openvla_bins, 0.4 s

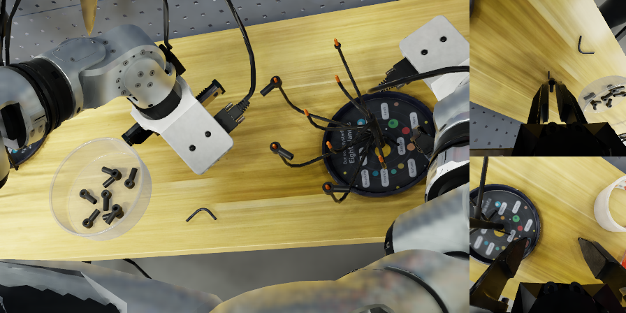R 231 -44 729, 13 -4 99, 82 -56 -13, 82. L -39 -14 796, 35 43 83, -74 67 -3, 10. Camera 697, -33 -40 -85

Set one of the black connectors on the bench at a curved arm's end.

128 128 128 128 128 128 255 140 137 123 127 127 127 0
